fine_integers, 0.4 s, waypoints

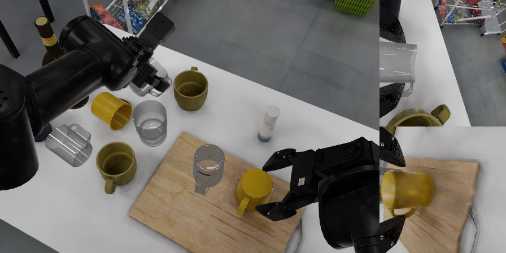R 519 -4 62, -14 56 -82, -97 -23 1, 84. L 700 369 28, 55 11 -83, -20 -95 -26, 68. Camera 183 -15 837, 45 24 -86, 47 -88 0
51851,-376,6225,-21047,16725,6724,8447,69991,36932,2796,-28045,3985,-8261,6759

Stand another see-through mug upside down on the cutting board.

52583,-1987,9687,-21800,14769,5087,9240,69872,37006,6403,-28237,3794,-8352,2659
